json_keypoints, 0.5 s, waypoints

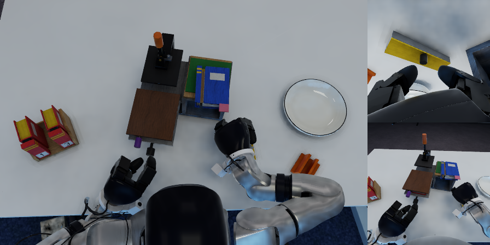R 259 -155 60, 36 -42 -83, 76 65 1, 30, tips -13 65 129, -14 103 127, -49 43 59. L 187 92 94, 87 -43 -26, -10 -66 75, 36, tips 9 59 127, 10 104 134, 46 40 57. Camera 1 0 849, 36 -1 -93, -2 -100 0
{"right": {"points": [215.6, -105.0, 160.4, 240.2, -171.0, 60.1, 278.4, -138.8, 60.6], "thumb": [-13.2, 64.7, 129.4], "index": [-13.9, 102.8, 126.8], "middle": [-49.1, 43.1, 59.4]}, "left": {"points": [83.4, 143.6, 125.6, 184.5, 74.0, 115.4, 190.2, 111.0, 73.4], "thumb": [8.7, 58.6, 127.3], "index": [9.7, 103.8, 134.2], "middle": [45.7, 40.0, 57.4]}}

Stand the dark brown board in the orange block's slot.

{"right": {"points": [191.9, -123.2, 170.9, 244.9, -146.3, 62.1, 272.3, -100.4, 80.3], "thumb": [-13.1, 65.6, 129.3]}, "left": {"points": [78.1, 164.9, 140.2, 171.0, 83.7, 128.1, 189.1, 133.3, 95.0], "thumb": [8.5, 59.3, 127.2], "index": [9.6, 103.2, 134.1]}}
